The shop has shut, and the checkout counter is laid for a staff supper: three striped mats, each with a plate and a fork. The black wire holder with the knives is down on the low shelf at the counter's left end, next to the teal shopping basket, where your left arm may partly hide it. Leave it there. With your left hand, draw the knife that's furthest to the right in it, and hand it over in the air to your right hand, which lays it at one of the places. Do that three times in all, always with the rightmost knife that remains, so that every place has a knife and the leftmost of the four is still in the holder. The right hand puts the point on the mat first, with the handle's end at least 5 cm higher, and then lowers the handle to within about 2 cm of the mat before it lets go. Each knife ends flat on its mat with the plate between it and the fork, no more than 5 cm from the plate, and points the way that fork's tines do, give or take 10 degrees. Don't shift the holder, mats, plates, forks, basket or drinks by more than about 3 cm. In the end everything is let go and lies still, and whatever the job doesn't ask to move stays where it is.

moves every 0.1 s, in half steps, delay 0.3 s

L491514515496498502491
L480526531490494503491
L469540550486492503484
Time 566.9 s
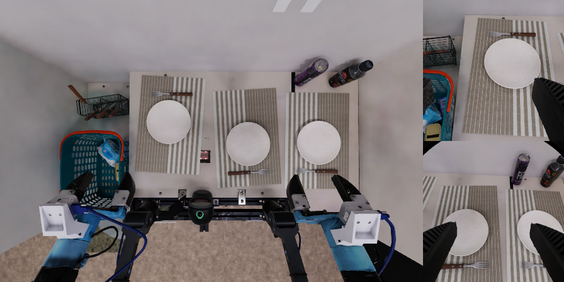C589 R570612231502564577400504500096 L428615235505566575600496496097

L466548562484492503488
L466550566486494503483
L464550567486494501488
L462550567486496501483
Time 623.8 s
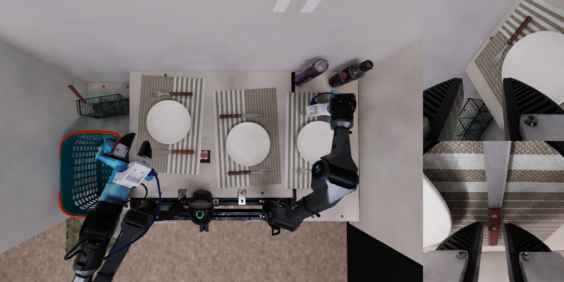C589 R642689287551586500498501400025 L442632260511558581560561448037

R498464500
R498442500
R498422502
R486416499506500502514
R476418494508498501514
R465426488508496501518
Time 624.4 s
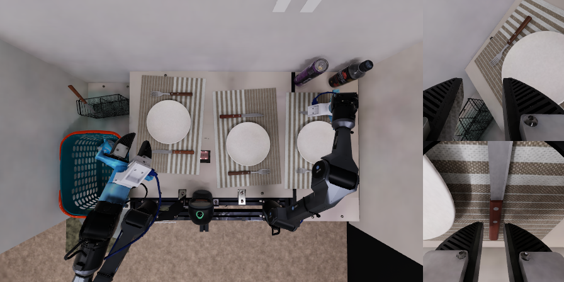C589 R642685287551586499498500400025 L442632260511558581560561448037

R455434487506494502511
R451444487506492502513
R447450491506492502508
R462466497504494502500
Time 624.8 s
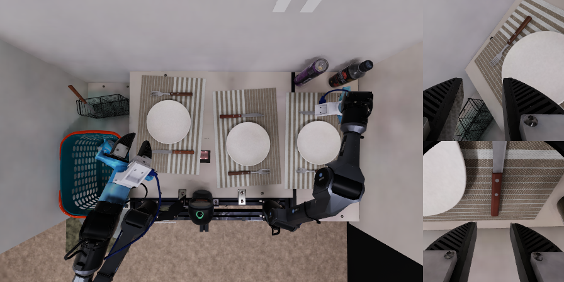C589 R641673285552585502499504400045 L442632260511558581560561448037

R474482502
R482492503
R484496503
R486496503
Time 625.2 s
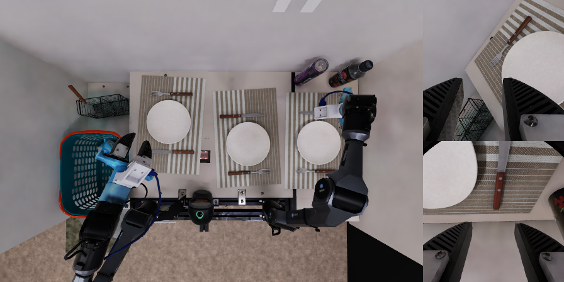C589 R636666283553585506502506400055 L442632260511558581560561448037

R486496503
R486496503
R486496503
R486496503
R490494503
R490496503
R490494503
R490494503
R490494503
R490494503
R490494503
R490496503
R490496503
R490496503
R490496505
R490496505
R492496503
R494494502
R494496502
R494496502
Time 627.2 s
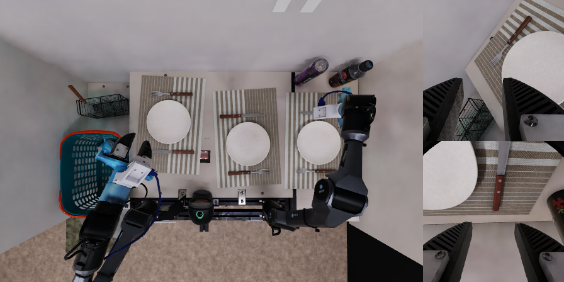C589 R635666283552585506502506400055 L442632260511558581560561448037

R494496502
R494496502
R494496502
R496496502
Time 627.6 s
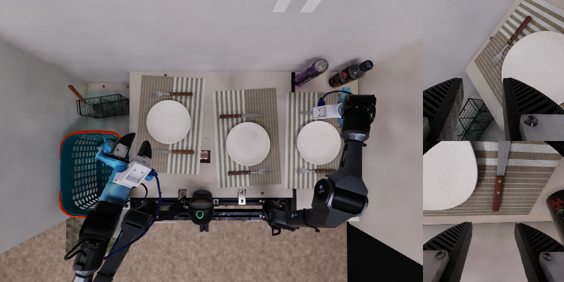C589 R634665283552585506502506400055 L442632260511558581560561448037

done
